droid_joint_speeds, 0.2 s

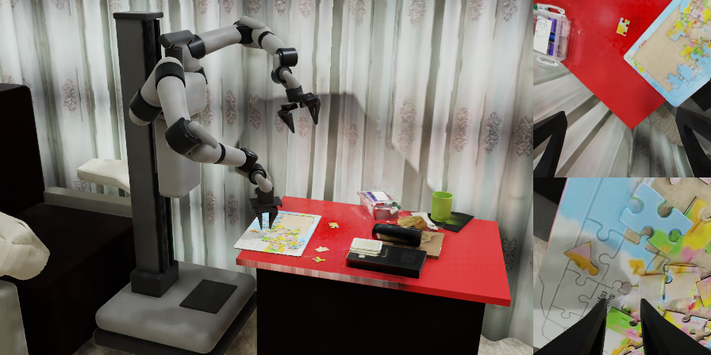R joints -49 39 -86 -113 -26 40 -59, 328 -56 36, 0 1 -100, 86 51 0, 27. L joints -103 51 -86 -108 100 62 12, 398 137 341, 31 -2 -95, -67 -71 -21, 89. Camera 914 -1656 830, -32 88 -34, 94 34 0

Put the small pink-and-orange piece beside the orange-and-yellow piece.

[-0.06, -0.06, -0.29, -0.42, -0.03, 0.57, 0.04, 0.70, 0.00, 0.00, 0.00, 0.00, 0.00, 0.00, 0.00, 0.01]
